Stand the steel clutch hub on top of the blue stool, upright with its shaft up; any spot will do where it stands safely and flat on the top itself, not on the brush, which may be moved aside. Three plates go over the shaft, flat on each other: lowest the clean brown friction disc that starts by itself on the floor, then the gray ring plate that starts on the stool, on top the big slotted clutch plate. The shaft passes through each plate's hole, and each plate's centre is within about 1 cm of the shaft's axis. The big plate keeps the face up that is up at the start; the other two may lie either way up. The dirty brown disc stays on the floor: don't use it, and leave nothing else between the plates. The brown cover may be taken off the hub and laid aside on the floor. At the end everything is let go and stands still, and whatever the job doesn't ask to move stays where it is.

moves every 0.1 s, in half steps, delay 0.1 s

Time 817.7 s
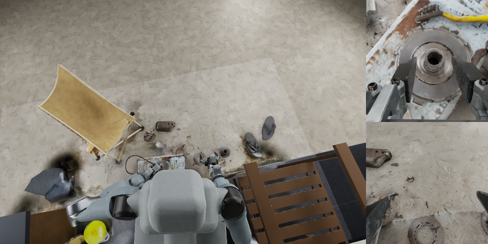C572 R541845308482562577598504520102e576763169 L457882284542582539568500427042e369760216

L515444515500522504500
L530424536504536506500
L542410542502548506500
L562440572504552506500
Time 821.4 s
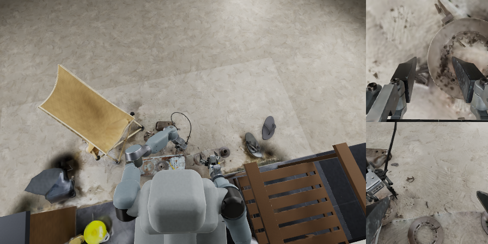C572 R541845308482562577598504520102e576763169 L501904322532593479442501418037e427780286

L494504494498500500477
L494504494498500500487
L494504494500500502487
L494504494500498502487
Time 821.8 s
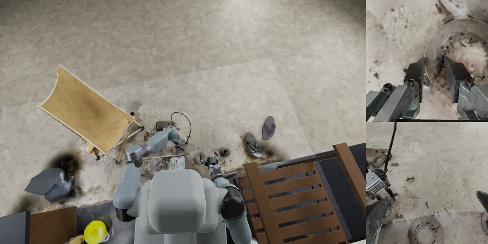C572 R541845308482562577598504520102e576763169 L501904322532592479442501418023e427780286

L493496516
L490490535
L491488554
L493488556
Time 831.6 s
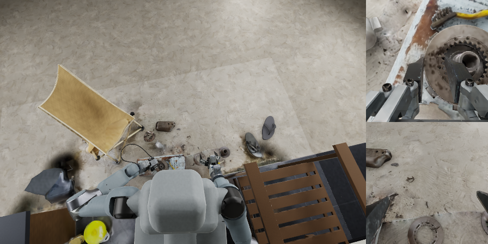C572 R541845308482562577598504520102e576763169 L454884293551582528548500412024e369761223

L500508498498500502508
L500504500498502500505
hold
hold
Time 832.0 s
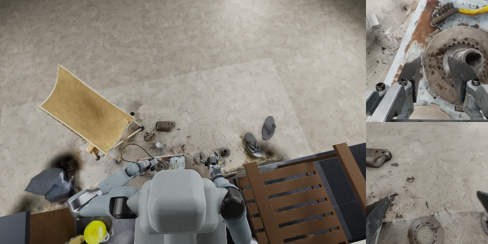C572 R541845308482562577598504520102e576763169 L454885293551582527547500412032e370762223

hold
hold
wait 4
L500482498
L500466498
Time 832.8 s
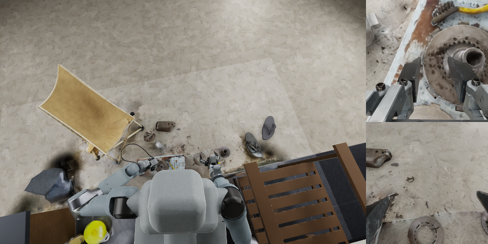C572 R541845308482562577598504520102e576763169 L453885293551582526547500412032e370762223

L494454502502494500500
L490454501504488498500
L464462492504478496500
L441468487502470496500
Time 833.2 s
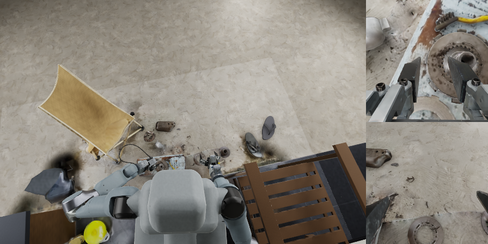C572 R541845308482562577598504520102e576763169 L451877293549581531553501415032e366755221

L407480477502462496500
L391484476506456494500
L390514470504458498500
L401534472502460498500
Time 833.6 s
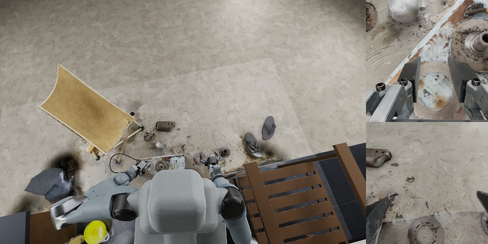C572 R541845308482562577598504520102e576763169 L432873290541578548575501434032e361744216

L431536480500470498500
L455534485500480500500
L478516497502490500500
L490506497
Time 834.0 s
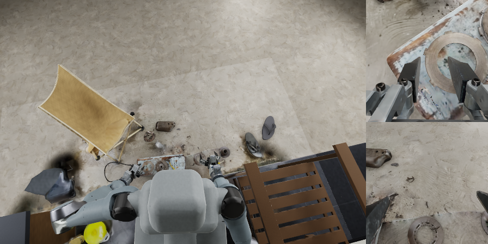C572 R541845308482562577598504520102e576763169 L420879287532577555586500450032e362744212

L496498502
L498498504
Le503502490
hold
hold
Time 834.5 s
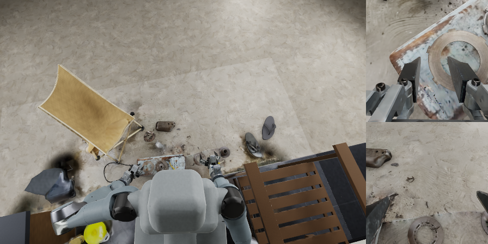C572 R541845308482562577598504520102e576763169 L419879287531577556587501450032e363744211

hold
hold
L504512502
L506524506
L502528508
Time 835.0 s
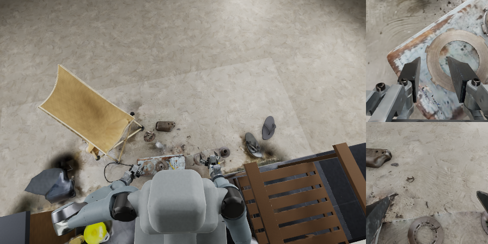C572 R541845308482562577598504520102e576763169 L420881287532577556587500450032e363746210

L498526508
L498524504
L498522504
L500524502
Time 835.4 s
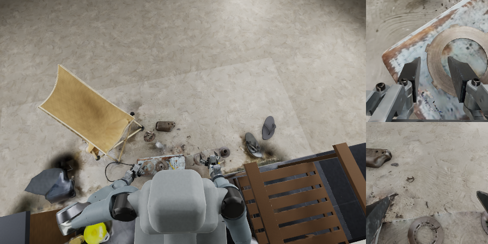C572 R541845308482562577598504520102e576763169 L421886289532577556587500450032e366751209

L500524504
L500516502
L500520504e510518497
L500514502e508512496
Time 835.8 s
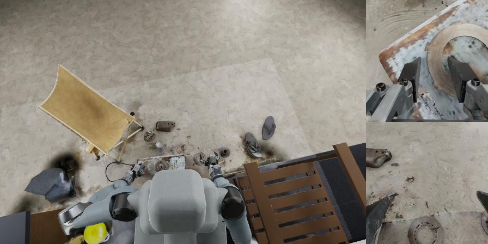C572 R541845308482562577598504520102e576763169 L421887289532576556587500450032e367753209

L500512504e508512496
L500500500
L500500500500500500500
L498494500
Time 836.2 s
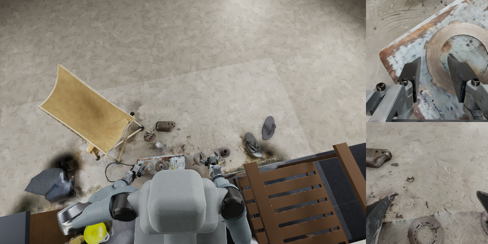C572 R541845308482562577598504520102e576763169 L421887288532576556587500450032e366751209

L496496500
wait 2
L502500506
L503502510
L503506512
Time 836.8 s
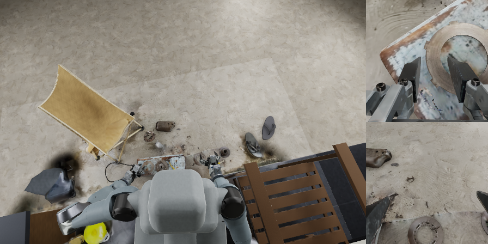C572 R541845308482562577598504520102e576763169 L421886288532576556586500450032e366751209

L500508508
L496508502
L496508498
L498508496
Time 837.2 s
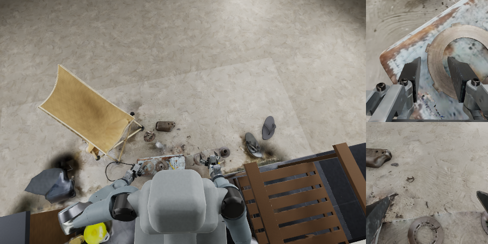C572 R541845308482562577598504520102e576763169 L421887289532576556587500450032e367753209

L498508496
L498508496
L498506496
L500504498
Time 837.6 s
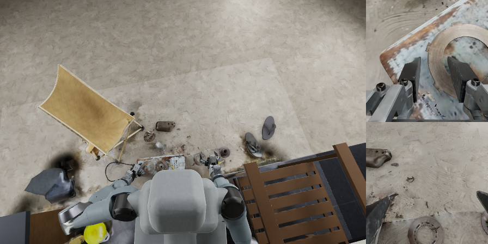C572 R541845308482562577598504520102e576763169 L421888289533576557586500450032e367753209

L500504498
L500502498498500500475
L500502500498500500475
L498502500500498502484
L498500500500500502488
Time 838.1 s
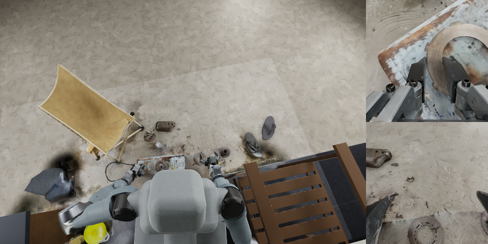C572 R541845308482562577598504520102e576763169 L421888289533576556587500450020e367753209

L500500500500500500488
L500502500500500500488
hold
hold
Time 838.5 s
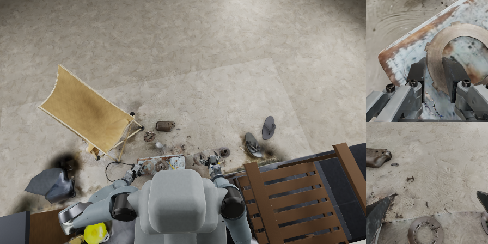C572 R541845308482562577598504520102e576763169 L421888289532576556587500450020e367752209

hold
hold
L500500500
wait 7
L500482500
L498466500
L512448505500506500490
L526442505500510498490
L559446511502524498490
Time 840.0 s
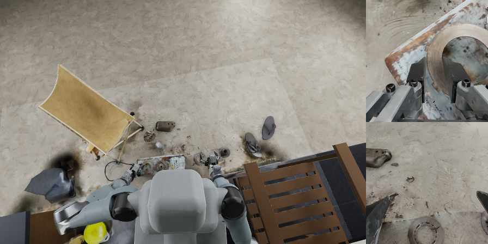C572 R541845308482562577598504520102e576763169 L422881289533577555585500448020e364748211

L585456513500536500490
L601464520500538498490
L599472524502538498490
L575488516502528498490
